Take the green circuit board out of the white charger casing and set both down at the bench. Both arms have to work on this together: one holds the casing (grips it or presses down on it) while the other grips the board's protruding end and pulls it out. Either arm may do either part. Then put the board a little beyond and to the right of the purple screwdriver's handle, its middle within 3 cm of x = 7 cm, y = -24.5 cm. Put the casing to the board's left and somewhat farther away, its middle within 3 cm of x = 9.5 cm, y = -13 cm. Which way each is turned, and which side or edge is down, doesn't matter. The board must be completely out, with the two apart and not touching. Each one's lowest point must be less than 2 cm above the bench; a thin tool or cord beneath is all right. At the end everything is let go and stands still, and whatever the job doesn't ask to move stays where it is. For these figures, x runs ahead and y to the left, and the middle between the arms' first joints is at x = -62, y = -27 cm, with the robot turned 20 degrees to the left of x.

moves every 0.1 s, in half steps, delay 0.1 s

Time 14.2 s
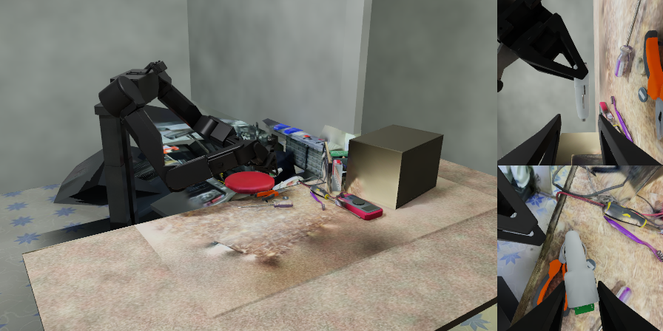C520 R527668696554576537571483431033e434655647 L527667713527498404505600500038e455643802

R486490483 L506498479
R493494487 L505496485
R495494490 L503494490
R497496490 L503494490
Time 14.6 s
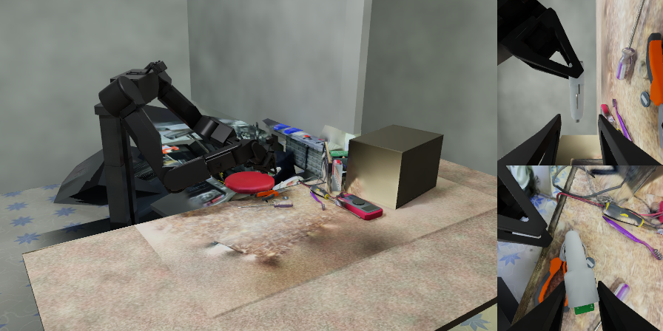C520 R526667695555575537570482431033e432655646 L527668711527497404505600498038e456643800

R497496490 L501492488
R497496490 L503492488
R497496490 L501492488
R497496490 L501492488
R497500490 L501492488
R497500494 L501492488
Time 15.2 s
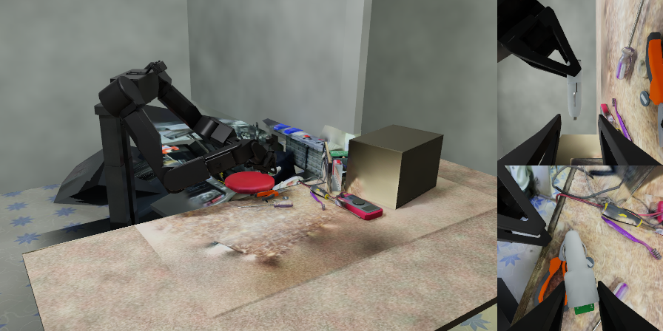C520 R525667694555575537570482431033e432655646 L527668711527497404505600498038e456643800

L501492488
L501494490
L501498494
hold
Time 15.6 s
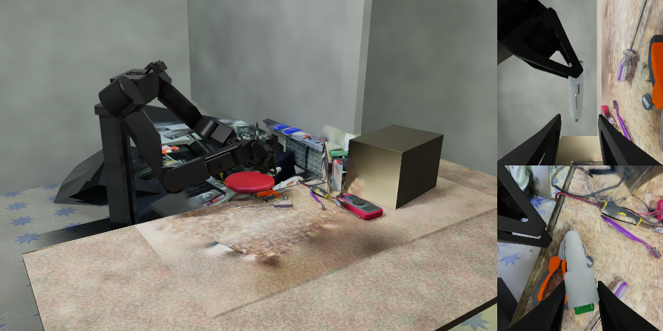C520 R525667694555575537570483431033e432655645 L527667710527496404505600498038e456644799

hold
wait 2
L510494477
L517488452
L522482438
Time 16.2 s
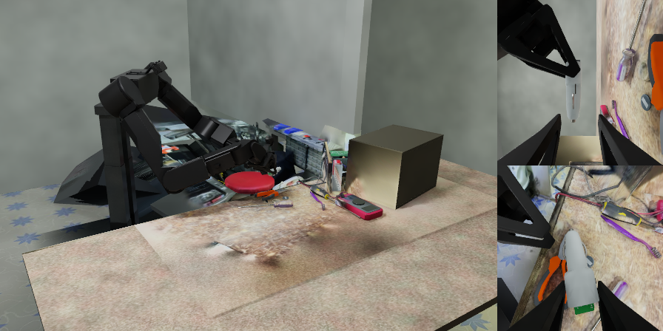C520 R525667694555574537570483431033e432655645 L528668708527496404504600497038e457643797

L519482446
L517494466
L511504489502500500494
L504506498502500498494
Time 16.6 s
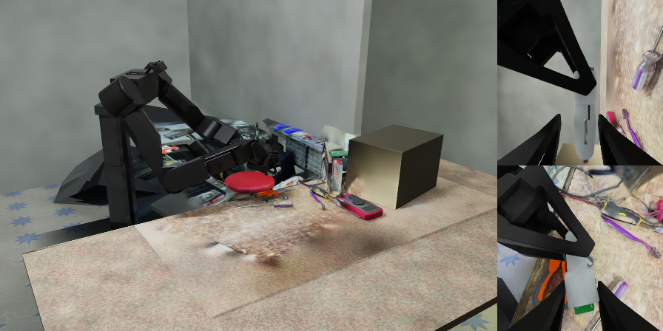C520 R525666694555574537570483431032e432655645 L531664698527495404505600496037e460642789

L502504502502500498488
L500500500502502500488
L500500500502502500488
L502498498502500498488
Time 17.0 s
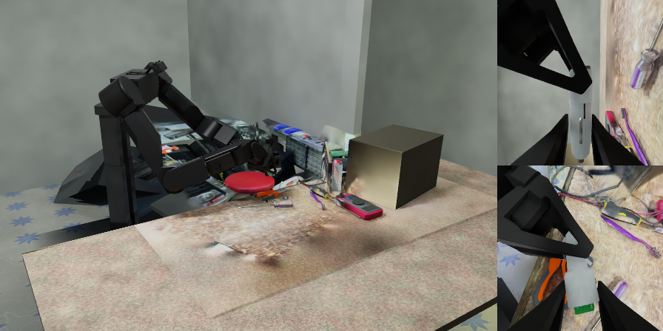C520 R525666694556574537570483431032e432655645 L532665699527495404505600496021e461642788

L502496498502500498489
L500498498502502500490
L500496498502502498494
L502494498500500498494
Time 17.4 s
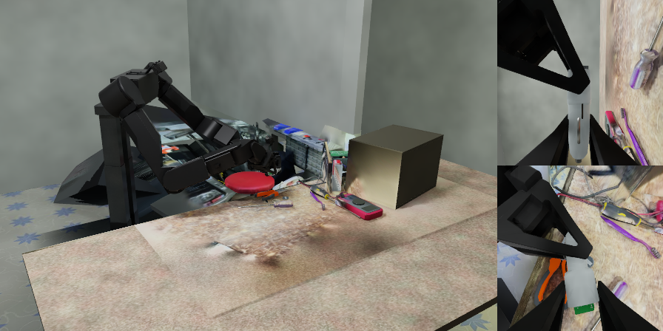C520 R525666694556574537570483431032e432655645 L532665698527495404505600496018e461642788

R500502500498502500517 L502496498502500498494
R500502500498502500517 L500498498502502500504
R498502502500500500512
L500494498
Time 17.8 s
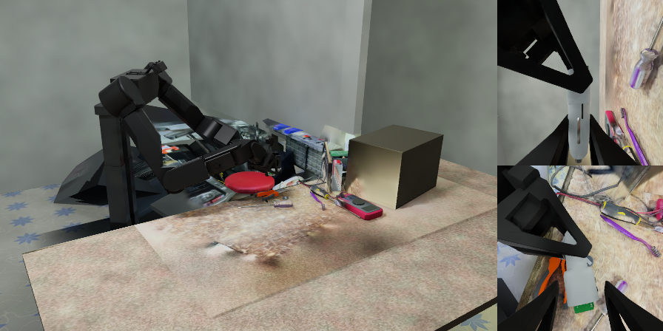C520 R525667694556575537569483430048e431656645 L532665699527495404505600496018e461642788

L502494498
L500496498
L502494498
R493504493499492506500 L500496498
R489508487497486512500 L500496498
R496508476497488514500 L500496498
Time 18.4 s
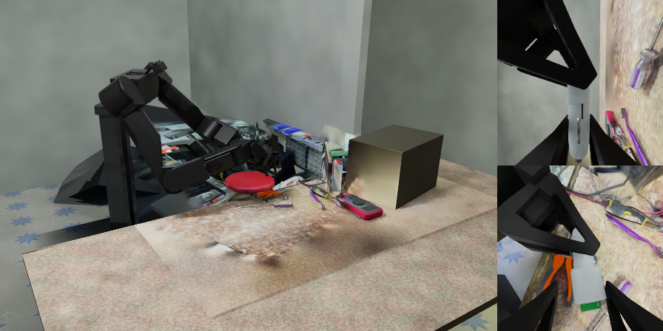C520 R523667694552576539573485433048e431655645 L532665698527495404505600496018e461642788

R504506481497494508500 L502496500
R505504487497494506500 L502496500
R497508488497490510500 L502496500
R500506482499490510500
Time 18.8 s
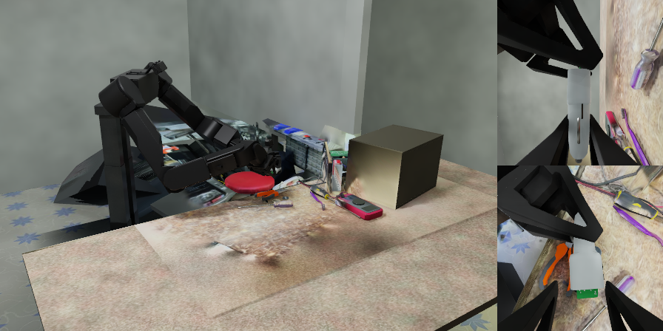C520 R522669691544580541578489438048e433653642 L532665698527495404506600496018e461642788

R502506480497490510500e519468470
R499508486497492510500e517470472
R501508488494496505500
R502506498
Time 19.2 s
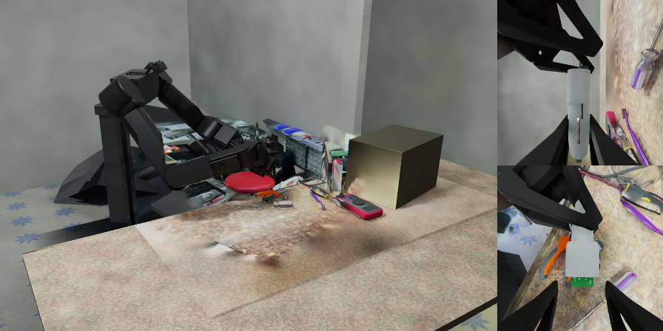C520 R521669688537582543582493443048e435649638 L532665698527495404506600496018e461642788

R500504502
R500504502
R500504502
R502504502
R502504502
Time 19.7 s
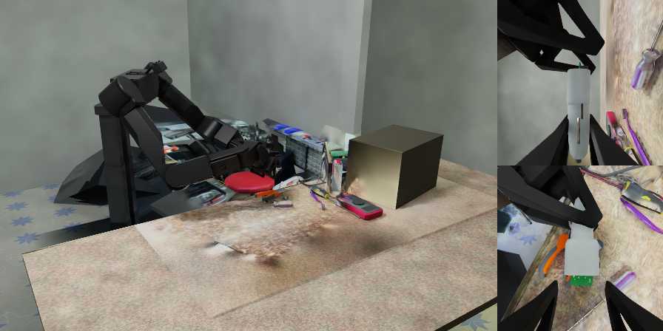C520 R521669688537582543582493443048e435648637 L532665698526495404506600497018e461641788

hold
hold
hold
hold
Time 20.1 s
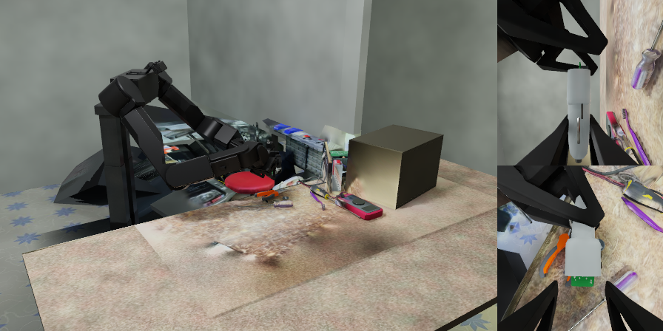C520 R521670688536583543582493443048e436648637 L532665698526495404506600497018e461641788

hold
hold
hold
R498496500500504502483
R498492500500508502483
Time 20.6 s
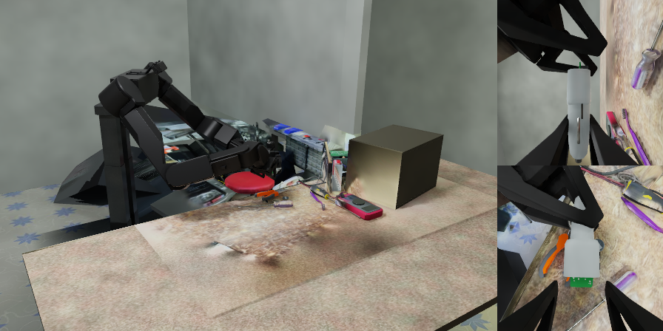C520 R522670688536583542582493443045e436648637 L532665698526495404506600497018e461641788

R501490508500504500486
R503490514e505490493
R501494510e505490491
R499494508
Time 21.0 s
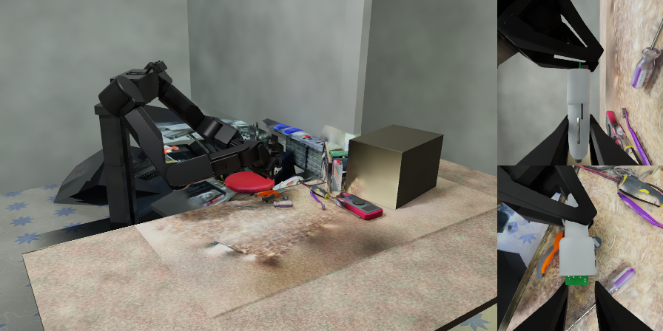C520 R522670688536584540580494440027e436648637 L532665699527495404506600497018e461641788

R500494502502500498494 L498500496
R500494502502500500494 L498500496
R498496500 L498500496
R498494500 L498500496
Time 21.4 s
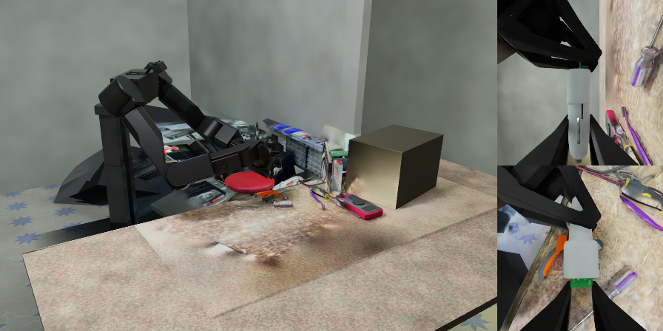C520 R522670689536584541580494441021e437647637 L532665699527496404506600497018e461641788

R500494500 L498500496
R500496500 L496500496
R503494506 L498500496
R507494511 L498500496
R505496510
R502500504
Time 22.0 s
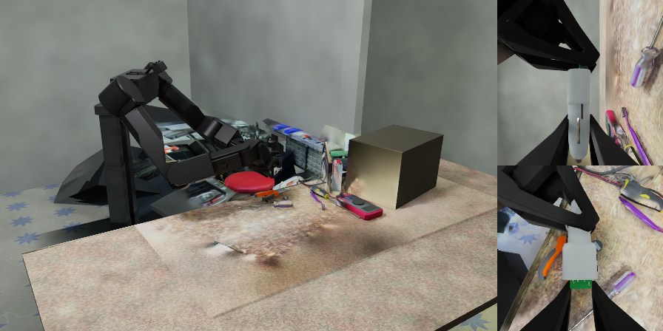C520 R523669689536584541580494441021e437647637 L532665699527496404506600497018e461641788

hold
hold
hold
hold
hold
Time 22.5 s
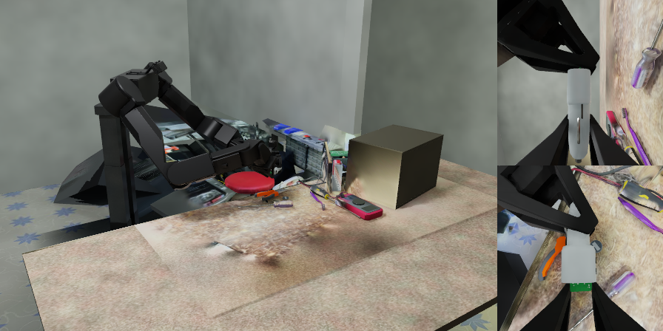C520 R523669689537584541580494441021e437646637 L532665698527495404506600497018e461641788

hold
hold
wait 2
R500500500500500500479
R500500500500500500479
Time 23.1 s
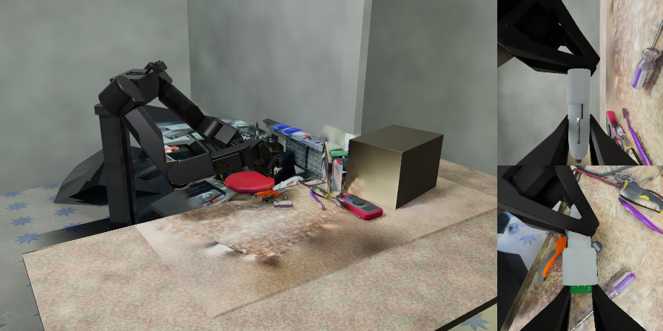C520 R523669689537583541580494441020e438646637 L532665698527495404506600497018e461641788

R500500500500500500481
R500500500500500500481
R500500500500500500481
R491500489
R484500477
R474496458
R465498451
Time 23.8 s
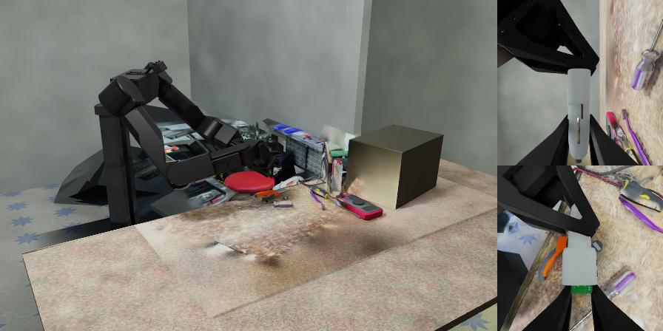C520 R522669689536584541580494441019e437647636 L531665698525495403506600497018e461641787

R467498453e466492445 L507500509
R472500459e471486447 L514502523500494500500
R474502456 L521506532502492500500
R476502456 L526512536502490502500
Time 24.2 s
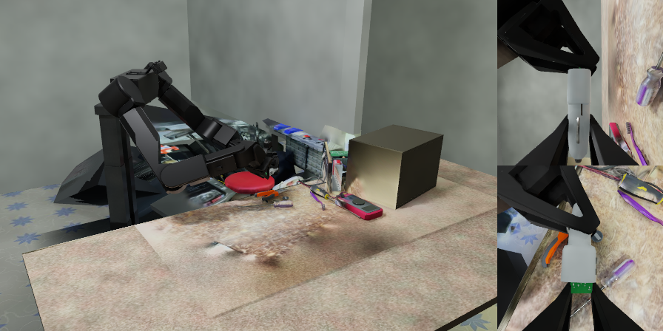C520 R518668683537582542580494441019e432646630 L528664693522494403507600495018e461642786

R478504464 L522510536502492502500
R484496479 L510504517
R486490483e487484467 L505500510
R488492479e486480463 L505500510
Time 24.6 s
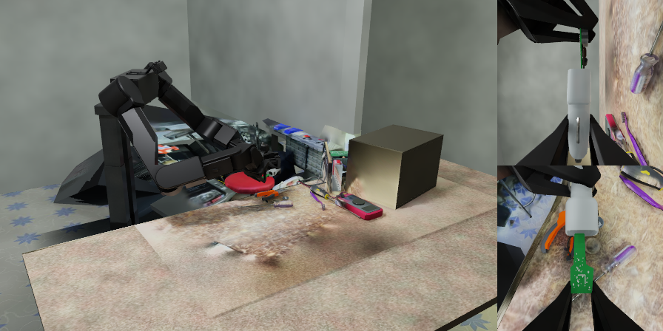C520 R515669679536583542580495441019e429646626 L531665697525496403506600497018e461642787

R485498473 L505500510
R488494485 L505500510
R491490493 L505500508
R495490492 L505500508
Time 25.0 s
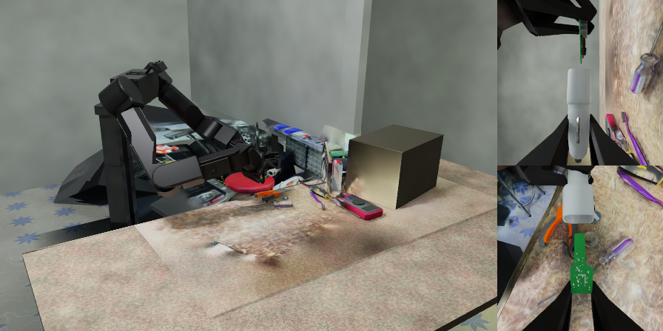C520 R513669676537584541580494441019e428644622 L531665697525496403506600497018e461642787

R495492492 L505500508
R495492494 L505500510
R495492494 L505500508
R495494494 L505500508
R495492494 L505500508
R497496494 L505500508
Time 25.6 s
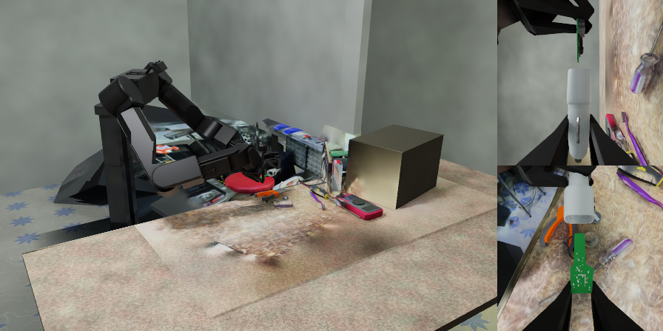C520 R513669676537583541580494441019e428644622 L531665697525496403506600497018e461642787

R498496496 L505500508
R498496496 L505500508
R497496494 L503500508
R498496496 L503500508
R498496496 L503500508
R498496496 L503500508
R498496496 L503500508
R498496496 L503500508
R498498496 L503500508
L503500506
hold
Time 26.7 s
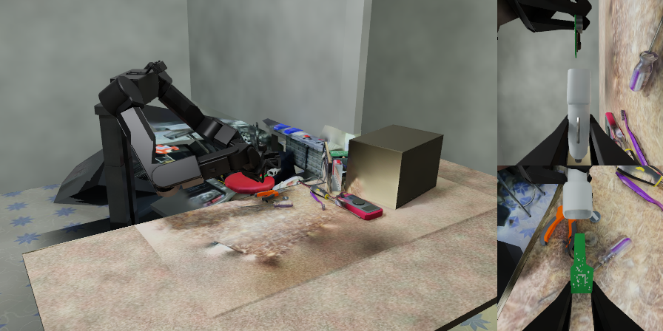C520 R513668675537583541580494441019e427643621 L531665698526496404506600497018e461642787

hold
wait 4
R522504478498506502490
R544508457497510506490
R560512440495516509490
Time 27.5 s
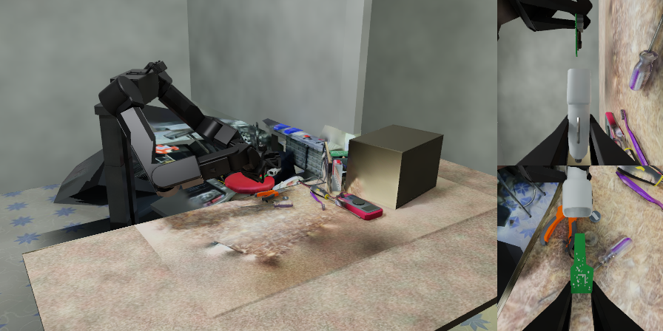C520 R514669674536584541580495440019e428643621 L531665698526496404506600497018e461642787

R546504459496512504490
R539516464495510507490
R546522459495512509490
R559526444493516511490e547458507
